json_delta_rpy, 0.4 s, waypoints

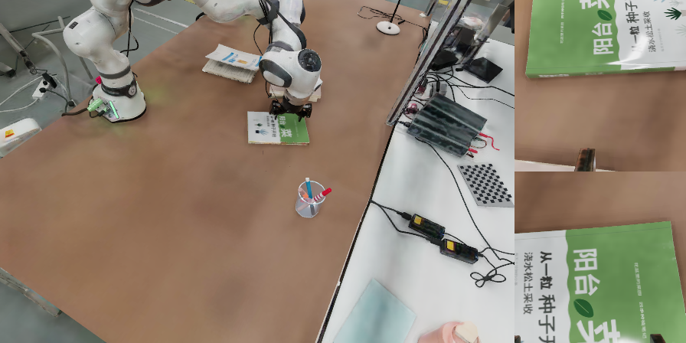R 610 -314 80, -16 30 -94, 89 46 -1, 88. L 510 -111 83, 26 -50 -83, -89 -46 -1, 0. Camera 851 -1164 881, -22 56 -80, 89 46 8

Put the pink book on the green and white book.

{"right": {"position": {"x": -28.5, "y": 142.3, "z": -0.1}, "rotation": {"roll": 0.2, "pitch": 0.0, "yaw": -3.9}}, "left": {"position": {"x": -25.1, "y": 163.6, "z": 4.1}, "rotation": {"roll": 3.1, "pitch": 2.0, "yaw": -3.7}}}
